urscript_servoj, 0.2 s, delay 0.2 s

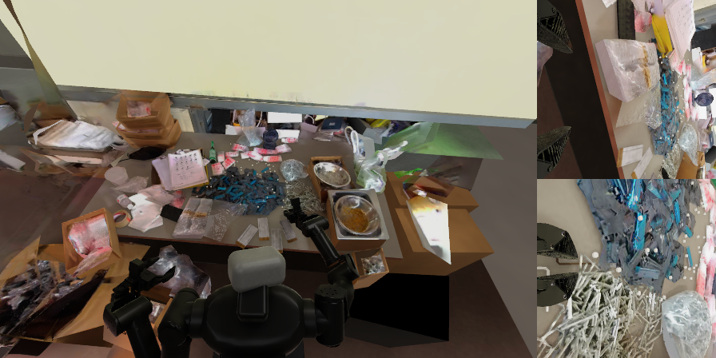R joints -39 -29 37 -80 -49 45 -9, 654 -177 21, 70 23 -68, 32 -95 1, 17. L joints 32 9 60 -141 2 46 -77, 275 438 164, 76 -32 -57, -40 -92 0, 92. Camera -102 -27 1261, 64 -2 -77, 0 -100 2
servoj([-0.6863, -0.5129, 0.6545, -1.3902, -0.8493, 0.7876, -0.1635]) # right
rq_move(208) # right
servoj([0.5606, 0.1520, 1.0503, -2.4590, 0.0293, 0.8024, -1.3398]) # left
rq_move(0) # left

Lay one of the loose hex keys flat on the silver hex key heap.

servoj([-0.6799, -0.5020, 0.6696, -1.3564, -0.8310, 0.7575, -0.1449]) # right
rq_move(209) # right
